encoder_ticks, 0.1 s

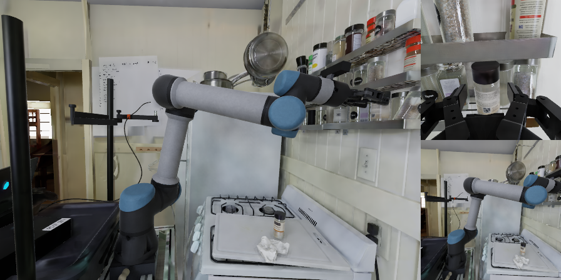R joints -216 -77 89 -182 -63 -4, 717 -221 562, 98 -15 -16, -16 -99 -1, 58. Camera 123 -646 461, 21 98 -7, 98 -20 4
-410,1166,3065,-19,1327,1998,58

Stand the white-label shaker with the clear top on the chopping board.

-428,1118,3088,9,1345,1994,58
